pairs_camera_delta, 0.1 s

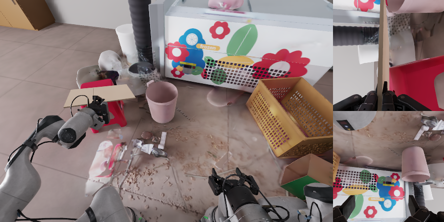R 226 226 562, 0 -31 95, -100 1 0, 89. L -395 -64 896, 3 -47 88, -4 88 47, 6. Camera 1117, 0 -64 -77

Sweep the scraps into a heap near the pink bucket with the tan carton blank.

L: position x=-9 y=-7 z=+19 rotation rx=+7.9 ry=+3.4 rz=+3.8 grip=-6
